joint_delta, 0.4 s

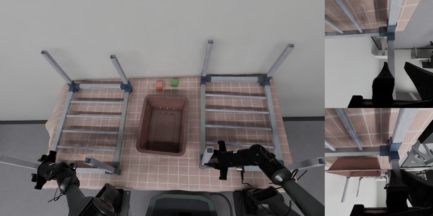R joints 18 64 -25 54 50 80, 137 -112 127, 5 68 -73, -100 8 1, 20. L joints 56 63 -23 93 22 71, 111 583 171, 16 85 -51, -98 18 0, 49. Camera 5 -2 941, 42 9 -90, 0 -100 -9

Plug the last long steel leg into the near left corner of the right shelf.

R490484518516505483480 L500500500500500500501
